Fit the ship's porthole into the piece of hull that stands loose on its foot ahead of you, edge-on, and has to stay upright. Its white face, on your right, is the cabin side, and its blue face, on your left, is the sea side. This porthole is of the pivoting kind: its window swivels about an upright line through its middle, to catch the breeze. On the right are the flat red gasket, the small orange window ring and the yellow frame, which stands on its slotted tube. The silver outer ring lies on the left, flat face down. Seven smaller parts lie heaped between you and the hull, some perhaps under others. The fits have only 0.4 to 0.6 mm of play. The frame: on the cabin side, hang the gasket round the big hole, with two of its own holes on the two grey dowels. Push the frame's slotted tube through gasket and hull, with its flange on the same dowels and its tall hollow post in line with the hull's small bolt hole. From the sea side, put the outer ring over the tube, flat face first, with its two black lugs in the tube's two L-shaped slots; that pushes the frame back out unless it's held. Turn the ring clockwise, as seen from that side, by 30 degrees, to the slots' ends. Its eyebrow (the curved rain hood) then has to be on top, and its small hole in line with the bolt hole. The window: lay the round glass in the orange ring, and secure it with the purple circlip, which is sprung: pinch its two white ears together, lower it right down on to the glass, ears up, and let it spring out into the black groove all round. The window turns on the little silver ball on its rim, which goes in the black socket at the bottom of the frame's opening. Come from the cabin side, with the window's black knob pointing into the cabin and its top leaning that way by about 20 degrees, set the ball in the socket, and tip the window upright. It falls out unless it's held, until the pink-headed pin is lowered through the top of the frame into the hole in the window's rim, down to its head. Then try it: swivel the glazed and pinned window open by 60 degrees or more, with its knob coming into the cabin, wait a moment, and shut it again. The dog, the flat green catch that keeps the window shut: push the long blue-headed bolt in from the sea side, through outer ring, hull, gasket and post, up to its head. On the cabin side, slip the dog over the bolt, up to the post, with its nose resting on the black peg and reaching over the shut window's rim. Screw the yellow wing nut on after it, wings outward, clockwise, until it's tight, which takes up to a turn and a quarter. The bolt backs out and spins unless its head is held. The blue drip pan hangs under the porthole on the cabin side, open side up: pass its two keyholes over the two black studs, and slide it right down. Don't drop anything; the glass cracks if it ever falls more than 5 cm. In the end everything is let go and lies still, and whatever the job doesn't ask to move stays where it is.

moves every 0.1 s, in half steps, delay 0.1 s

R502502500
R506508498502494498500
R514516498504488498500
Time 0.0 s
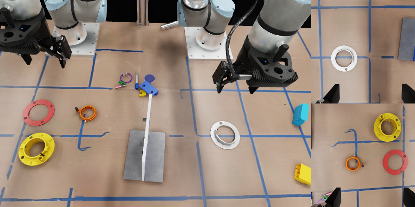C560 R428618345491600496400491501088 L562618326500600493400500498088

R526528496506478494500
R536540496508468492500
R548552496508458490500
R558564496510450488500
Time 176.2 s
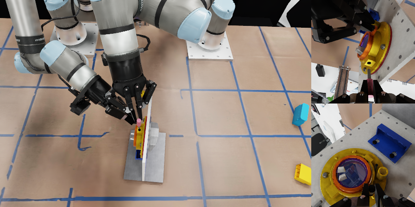C560 R491648316576542451506571570011 L495622305521581446593501536010

L500512500
L500512500
L502512500
L502512500
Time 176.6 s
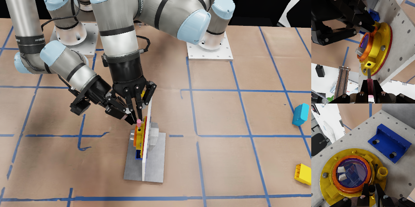C560 R491648316576542451506571570011 L495623305521581446593501536010

L502512500500498498491
L502512500
L502510500
L500508500
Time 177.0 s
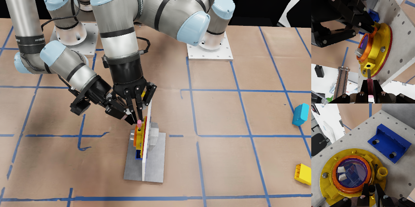C560 R491648316576542451506571570011 L496625305521581446593500537010

L500506500
L500504500
hold
hold
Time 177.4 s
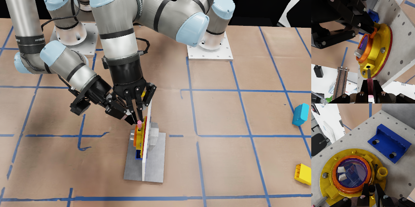C560 R491648316576542451506571570011 L496625305522581446593500537010

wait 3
L500502496
L502506494
L502506494
L502506494
L502506496
L502506498
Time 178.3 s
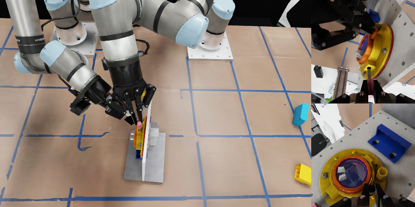C560 R491648316576542451506571570011 L496626305522581446593500537010

L502506498
L502508500
L502508500
L504510500
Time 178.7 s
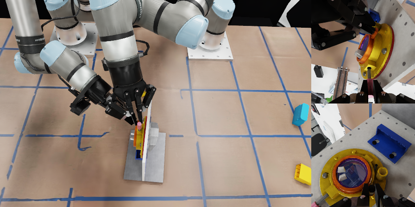C560 R491648316576542451506571570011 L496626305522581445593500537010

L504512500
L502514500
L502516500
L502518500
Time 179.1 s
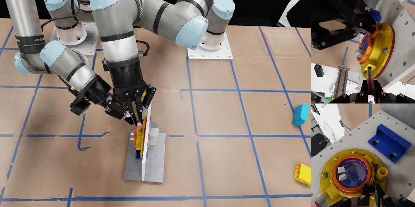C560 R491648316576542451506571570011 L496626304522581445593501537010

L502518502
L502520502
L502522502
L502524504
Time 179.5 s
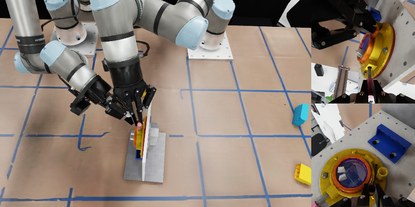C560 R491648316576542451506571570011 L496628305522581446593500537010

L502514500
L502508500
L502510500
L502512500
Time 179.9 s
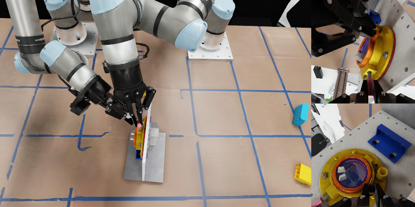C560 R491648316576542451506571570011 L496628305522581445593500537010

L502514500
L502514500
L502514500
L502514502
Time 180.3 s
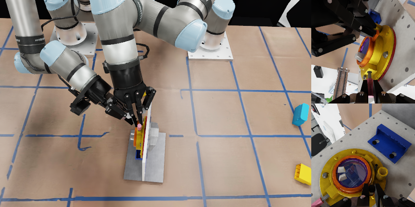C560 R491648316576542451506571570011 L496629305522581445593501537010

L502514502
L502514502
L502514502
L502514502
L502514502
L502514502
L502514502
L502514502
L502514502
L502514502
L502514502
L502512502
L502510502
L502504502
L502500502504500502491
L502494502
L502488500
L502482500
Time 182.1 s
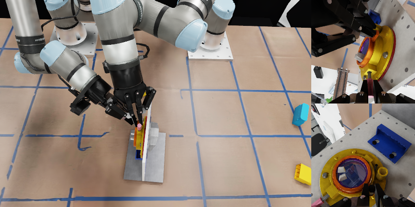C560 R491648316576542451506571570011 L496629305521581446593501537010

L502478500
L502478498
L500480498
L500484498
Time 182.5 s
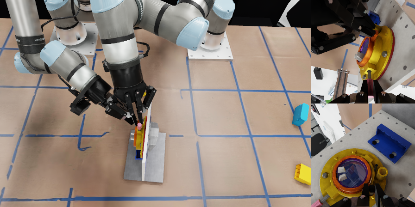C560 R491648316576542451506571570011 L496627305521582447593500537010

L502488498
L502490498
L502492500
L502494500
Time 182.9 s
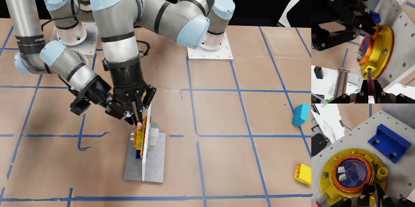C560 R491648316576542451506571570011 L496626305521582446593501537010

hold
hold
hold
hold
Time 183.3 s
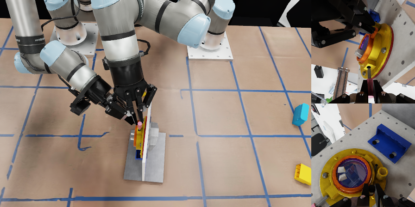C560 R491648316576542451506571570011 L496626305521582446593501537010

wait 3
L500504498
L500504498
L500506498
L500508500
L500508500
L502510502
L502510500
L502510500
L500510500
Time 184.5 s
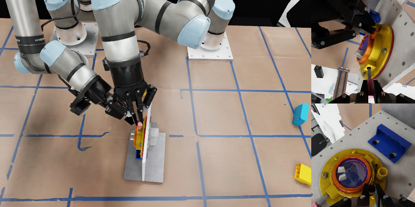C560 R491648316576542451506571570011 L496626305521582446593501537010

L498510500
L498512500
L498512500
L500514502
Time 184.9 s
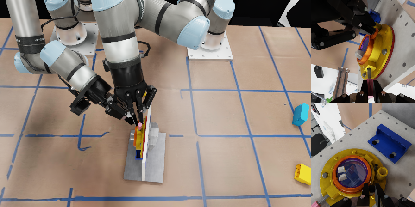C560 R491648316576542451506571570011 L496627305521582446593501537010

L500512502
L500510502
L500510502
L500510502
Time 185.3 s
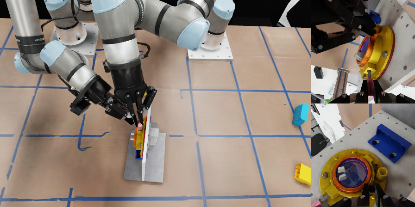C560 R491648316576542451506571570011 L496628305521582446593501537010

L502512502
L502510502
L500512502
L500514502
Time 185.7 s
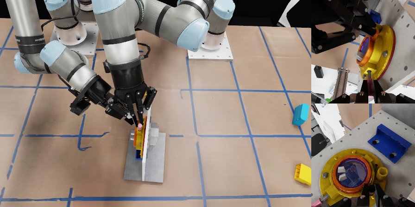C560 R491648316576542451506571570011 L496628304521581445593502537010

L500516502
L500516502
L500516502
L500516502
